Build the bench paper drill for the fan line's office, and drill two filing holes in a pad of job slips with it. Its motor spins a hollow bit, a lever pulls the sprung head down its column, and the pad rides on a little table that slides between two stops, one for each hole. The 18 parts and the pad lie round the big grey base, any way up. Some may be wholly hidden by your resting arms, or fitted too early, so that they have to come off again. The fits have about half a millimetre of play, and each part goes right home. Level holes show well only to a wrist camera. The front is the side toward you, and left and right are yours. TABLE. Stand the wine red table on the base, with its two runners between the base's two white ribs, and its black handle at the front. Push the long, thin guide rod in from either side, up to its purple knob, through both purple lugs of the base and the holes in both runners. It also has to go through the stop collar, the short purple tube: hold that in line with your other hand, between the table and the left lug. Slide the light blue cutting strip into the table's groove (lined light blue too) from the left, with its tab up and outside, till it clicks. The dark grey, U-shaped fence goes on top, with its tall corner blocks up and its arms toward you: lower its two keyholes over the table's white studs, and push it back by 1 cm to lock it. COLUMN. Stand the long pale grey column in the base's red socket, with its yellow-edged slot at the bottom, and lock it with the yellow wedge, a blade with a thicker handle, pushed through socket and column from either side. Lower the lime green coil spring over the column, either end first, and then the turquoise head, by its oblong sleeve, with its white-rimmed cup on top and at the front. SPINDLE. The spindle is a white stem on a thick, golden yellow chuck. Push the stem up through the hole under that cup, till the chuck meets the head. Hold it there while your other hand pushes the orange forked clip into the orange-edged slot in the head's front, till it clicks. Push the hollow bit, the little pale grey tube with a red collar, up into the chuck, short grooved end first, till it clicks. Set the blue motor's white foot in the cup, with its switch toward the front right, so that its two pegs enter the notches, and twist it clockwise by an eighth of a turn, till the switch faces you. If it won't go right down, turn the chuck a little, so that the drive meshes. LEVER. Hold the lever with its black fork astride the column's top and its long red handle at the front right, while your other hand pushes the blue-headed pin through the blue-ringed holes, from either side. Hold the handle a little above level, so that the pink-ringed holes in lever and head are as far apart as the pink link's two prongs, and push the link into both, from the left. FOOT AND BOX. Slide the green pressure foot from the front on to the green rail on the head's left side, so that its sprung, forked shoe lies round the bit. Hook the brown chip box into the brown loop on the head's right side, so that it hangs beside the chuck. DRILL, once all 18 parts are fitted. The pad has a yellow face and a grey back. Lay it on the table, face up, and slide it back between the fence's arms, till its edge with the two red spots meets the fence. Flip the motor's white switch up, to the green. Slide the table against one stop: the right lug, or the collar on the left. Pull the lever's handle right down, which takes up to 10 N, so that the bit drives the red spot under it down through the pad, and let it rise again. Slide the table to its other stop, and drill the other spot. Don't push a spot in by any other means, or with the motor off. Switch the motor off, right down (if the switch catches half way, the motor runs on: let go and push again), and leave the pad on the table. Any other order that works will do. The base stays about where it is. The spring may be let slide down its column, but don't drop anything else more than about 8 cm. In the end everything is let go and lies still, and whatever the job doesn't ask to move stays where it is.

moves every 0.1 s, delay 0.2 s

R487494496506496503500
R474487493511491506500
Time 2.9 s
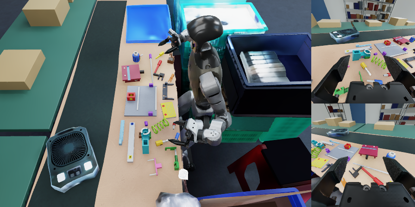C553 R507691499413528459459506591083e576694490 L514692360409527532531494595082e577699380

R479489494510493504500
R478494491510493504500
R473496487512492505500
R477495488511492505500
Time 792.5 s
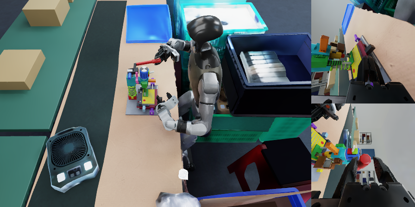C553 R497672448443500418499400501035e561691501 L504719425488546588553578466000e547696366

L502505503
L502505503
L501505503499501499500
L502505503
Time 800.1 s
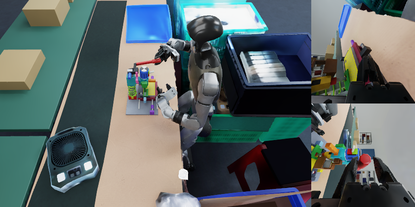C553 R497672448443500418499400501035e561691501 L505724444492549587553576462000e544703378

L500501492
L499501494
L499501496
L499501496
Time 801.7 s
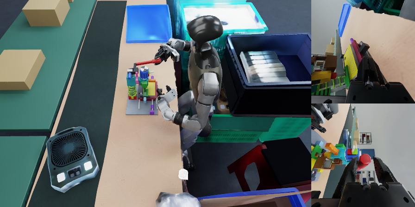C553 R497672448443500418499400501035e561691501 L505724441491549587553576462000e545702376

hold
hold
hold
hold
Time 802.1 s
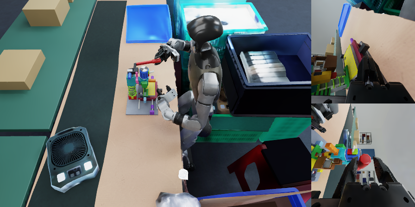C553 R497672448443500418499400501035e561691501 L505724441491549587553576462000e545702376

hold
hold
hold
hold
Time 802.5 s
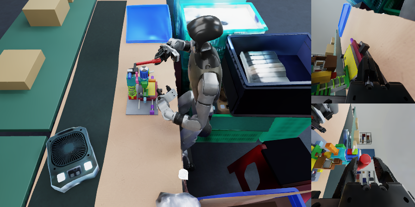C553 R497672448443500418499400501035e561691501 L505724441491549587553576462000e545702376

hold
hold
hold
hold
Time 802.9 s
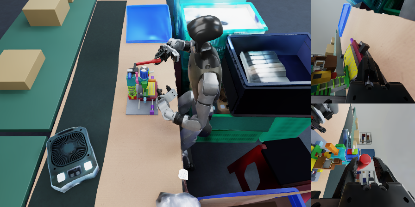C553 R497672448443500418499400501035e561691501 L505724441491549587553576462000e545702376

hold
hold
hold
hold
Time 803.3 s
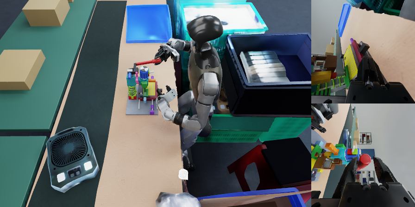C553 R497672448443500418499400501035e561691501 L505724441491549587553576462000e545702376

hold
hold
L500501504
L500502508
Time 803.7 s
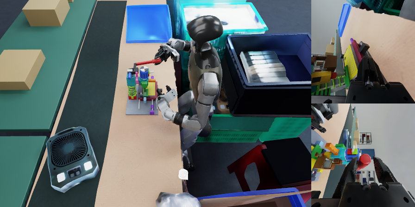C553 R497672448443500418499400501035e561691501 L505724441491549587553576462000e545702376

L500503510
L500504511
L499502509
L499501508
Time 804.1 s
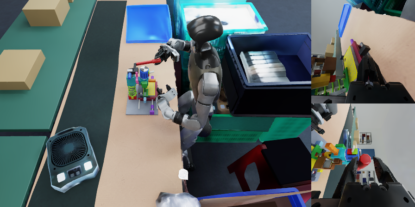C553 R497672448443500418499400501035e561691501 L505724443492549587554576463000e545703377

L500499507
L501498507500500500500
L501497508501501501500
L502496509
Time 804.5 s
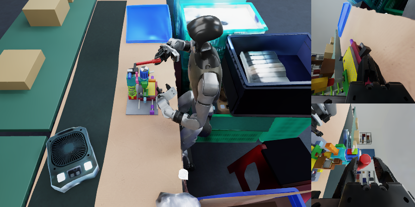C553 R497672448443500418499400501035e561691501 L505725445491549587554575463000e544703379

L502497507
L502497507
L502497506502502501500
L502497506502502501500
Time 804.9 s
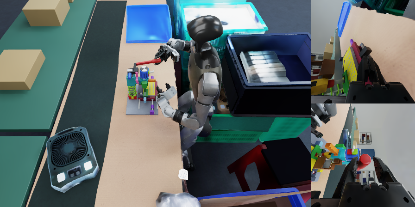C553 R497672448443500418499400501035e561691501 L505725445491550586555575463000e544703379

L502497503
L502496501
L502497499
L501498497501500501500
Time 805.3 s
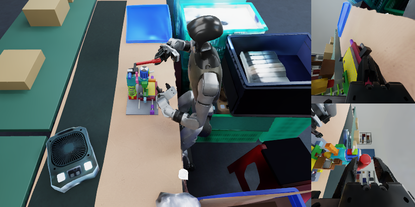C553 R497672448443500418499400501035e561691501 L505725445492549587554575462000e544703379

L500498496
L499498495
L499498494
L499499494499500500500
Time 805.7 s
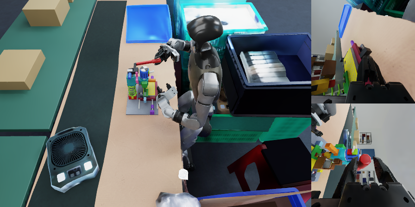C553 R497672448443500418499400501035e561691501 L505724445492548587553576463000e545703379

L499500494
L499500493
L499499493
L499500493
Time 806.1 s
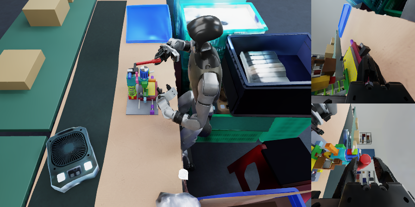C553 R497672448443500418499400501035e561691501 L505724443492549587554576463000e545703377

L499500494
L499501496
L499501497
L499501498
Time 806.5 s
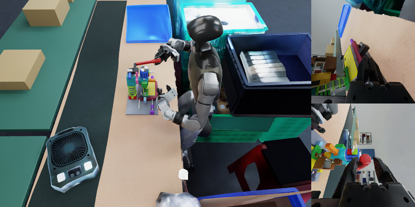C553 R497672448443500418499400501035e561691501 L505724441492549587553576462000e545702376

L499500498
L499500498
hold
hold
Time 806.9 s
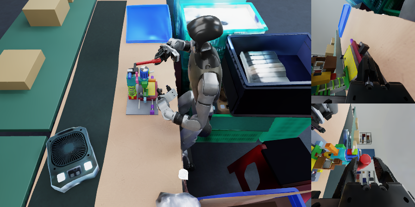C553 R497672448443500418499400501035e561691501 L505724441492549587553576463000e545702376

hold
hold
hold
hold
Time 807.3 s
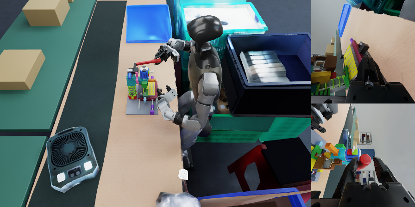C553 R497672448443500418499400501035e561691501 L505724441492549587553576463000e545702376

hold
hold
hold
hold
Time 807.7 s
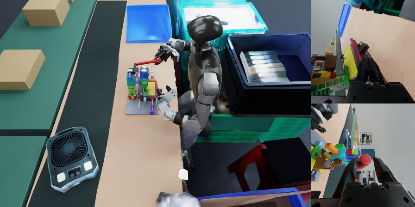C553 R497672448443500418499400501035e561691501 L505724441492549587553576463000e545702376

hold
hold
hold
hold
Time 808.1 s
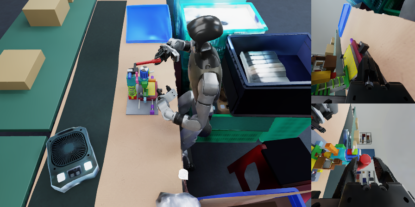C553 R497672448443500418499400501035e561691501 L505724441492549587553576463000e545702376

hold
hold
hold
hold
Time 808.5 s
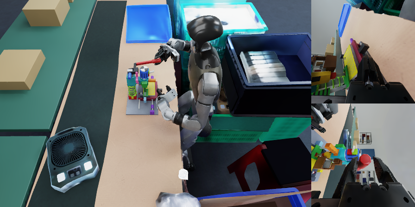C553 R497672448443500418499400501035e561691501 L505724441492549587553576463000e545702376

hold
hold
hold
hold
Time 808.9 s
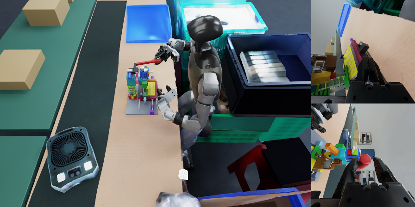C553 R497672448443500418499400501035e561691501 L505724441492549587553576463000e545702376

hold
hold
hold
hold
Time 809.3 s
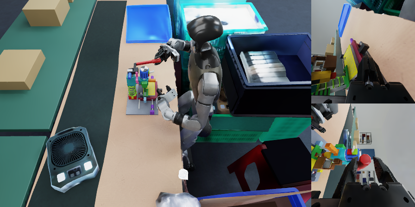C553 R497672448443500418499400501035e561691501 L505724441492549587553576463000e545702376

hold
hold
hold
hold
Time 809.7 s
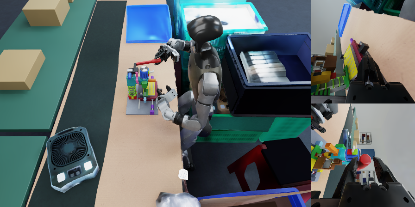C553 R497672448443500418499400501035e561691501 L505724441492549587553576463000e545702376

hold
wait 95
R506500508
R512500517
R516498523
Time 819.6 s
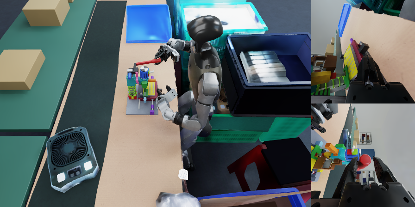C553 R497673449443500418499400501035e562690501 L505724441492549587553576463000e545702376

R516496524
R511507526500501497500
R506519528501502493500
R503523527501503491500
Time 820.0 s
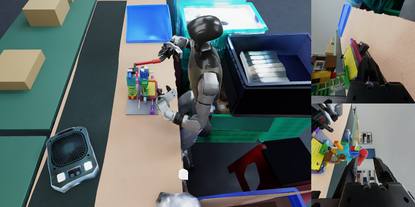C553 R503674457442501418497400500035e568687502 L505724441492549587553576463000e545702376

R500527525501503490492
R497531524502504488492
R495534522502504487495
R495538521503504486490
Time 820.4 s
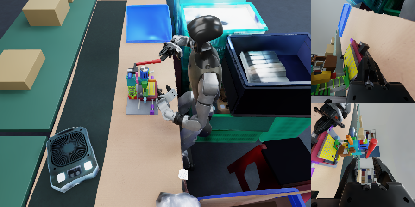C553 R503683466439509421486401500028e571685502 L505724441492549587553576463000e545702376

R494540521503504485490
R494538520503504485495
R493539519503505485491
R493540518503505485491
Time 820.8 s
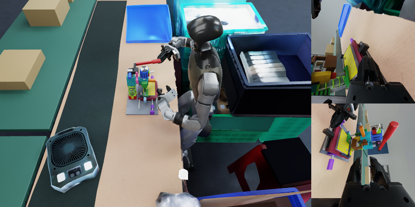C553 R500696473438521424469405499018e569685503 L505724441492549587553576463000e545702376

R493539517503505486495
R493540516503504485490
R492539515503504485490
R493537514503504486500
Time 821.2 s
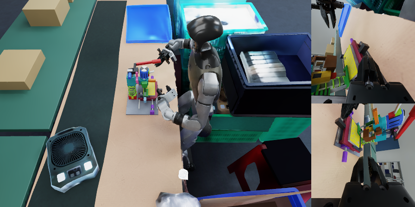C553 R497708478438532428454411499001e564686504 L505724441492549587553576463000e545702376

R497527510502503490500
R498523507502502491500
R497520504502502492500
R496519503502502493500
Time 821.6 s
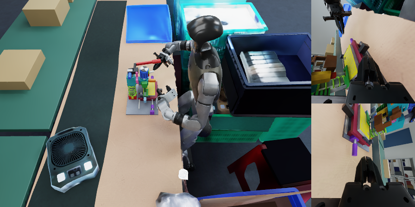C553 R495718481441541431443418500000e559688504 L505724441492549587553576463000e545702376

R497517503501502494500
R498514503501501495500
R499512503501501496500
R499510502501501497500
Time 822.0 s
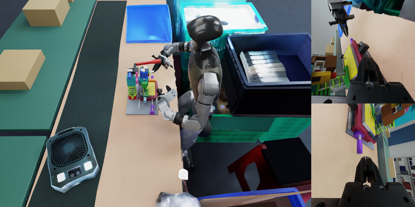C553 R494724482442546432438422500000e557689503 L505724441492549587553576463000e545702376

R499508501501501497500
R498507501
R498507501501501497500
R499507501
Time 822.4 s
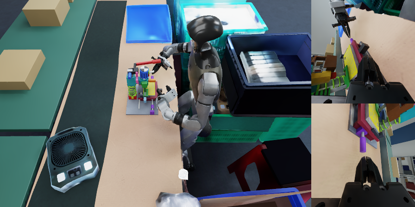C553 R493726482443548433435424500000e555690503 L505724441492549587553576463000e545702376

R500505501
R500502501
hold
hold
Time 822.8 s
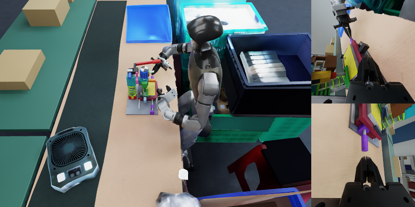C553 R493728483444549434434425500000e554690503 L505724441492549587553576463000e545702376

hold
hold
hold
hold
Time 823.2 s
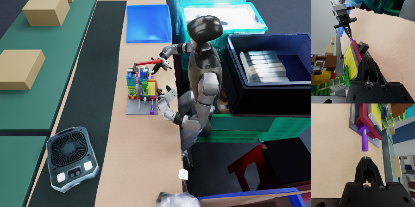C553 R493728482444549434434425500000e554690503 L505724441492549587553576463000e545702376

hold
hold
hold
hold
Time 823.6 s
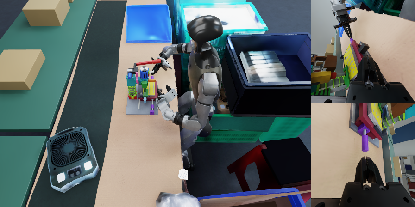C553 R493728482444550434434425500000e554690503 L505724441492549587553576463000e545702376

hold
hold
hold
hold
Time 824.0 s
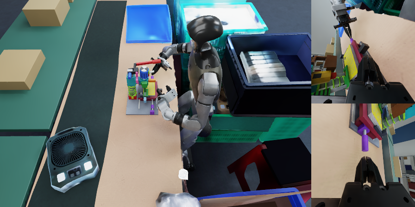C553 R493728482444550434434425500000e554690503 L505724441492549587553576463000e545702376

hold
R500500495
R500500490
R500500486
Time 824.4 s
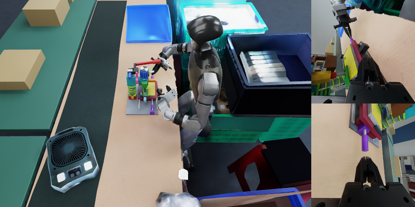C553 R493728482444550434434425500000e555690502 L505724441492549587553576463000e545702376

R500500486
R499500490
R500501491
R501501492
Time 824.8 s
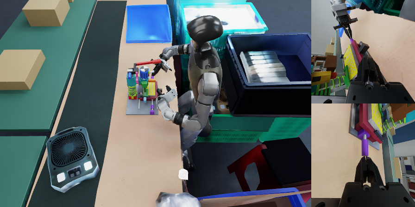C553 R493728478444549434434425500000e557691501 L505724441492549587553576463000e545702376

R501502492
R501502492
R501502492
R502501492500499500500
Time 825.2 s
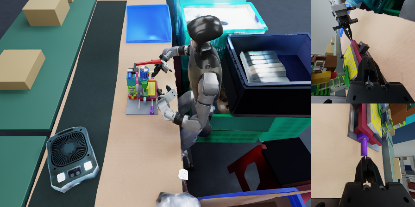C553 R493728476443549434434425500000e558692500 L505724441492549587553576463000e545702376

R502501494
R502501494
R502501494
R502501495
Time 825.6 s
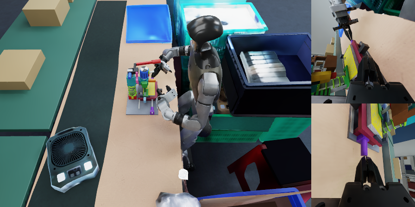C553 R493728475443550435434425500000e559692500 L505724441492549587553576463000e545702376

R502501495
R502501494
R502500495
R502500495
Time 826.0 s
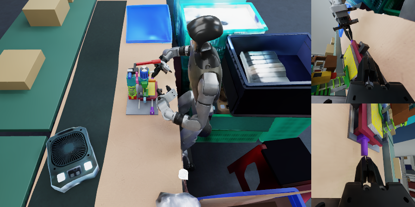C553 R493728475443550435434425500000e559692500 L505724441492549587553576463000e545702376

R502499496
R501499497
R500500498
hold
